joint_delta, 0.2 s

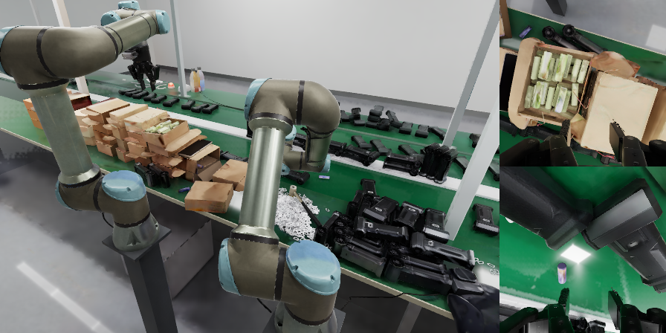R joints 108 -45 96 -186 -75 -14, 695 140 63, 56 46 -69, -63 78 1, 44. L joints 112 -92 85 -88 -91 8, 410 609 392, 8 1 -100, -26 97 -1, 44. Camera -440 -410 710, 75 45 -49, 51 -86 0

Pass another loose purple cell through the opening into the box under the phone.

R494521459530458531499 L500500500500500500501
